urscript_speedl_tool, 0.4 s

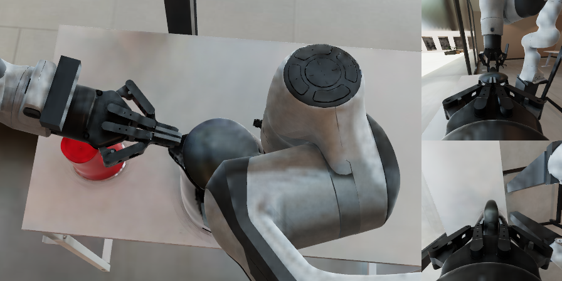R 104 814 224, 1 100 0, -25 0 -97, 31. L -61 781 266, 96 15 -22, -23 3 -97, 1. Camera 1019, 0 95 32, 100 0 0

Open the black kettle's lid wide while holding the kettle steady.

speedl(in_tool([0.001, 0.000, 0.000, 0.00, 0.00, 0.00]), a=5) # right
rq_move(183) # right
speedl(in_tool([-0.049, 0.001, 0.018, 0.01, 0.00, -0.01]), a=5) # left
rq_move(254) # left
